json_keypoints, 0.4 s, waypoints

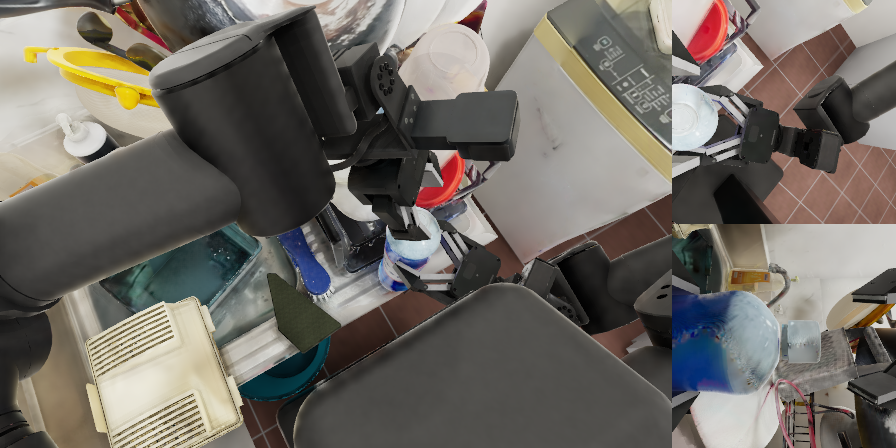R 248 -139 196, 86 51 0, 51 -86 0, 67. L 259 -137 334, -38 -37 -85, -70 71 0, 61. Camera 159 36 792, 27 -15 -95, -49 -87 0
{"right": {"points": [144.9, -199.7, 196.2, 226.5, -101.7, 196.4, 270.3, -176.4, 196.3]}, "left": {"points": [304.6, -92.5, 435.6, 230.5, -108.7, 334.3, 287.1, -166.0, 334.0]}}

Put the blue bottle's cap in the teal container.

{"right": {"points": [144.3, -199.4, 197.0, 230.2, -108.7, 196.2, 265.5, -169.0, 196.5]}, "left": {"points": [302.2, -91.8, 426.4, 228.2, -103.6, 324.5, 281.0, -164.1, 324.7]}}
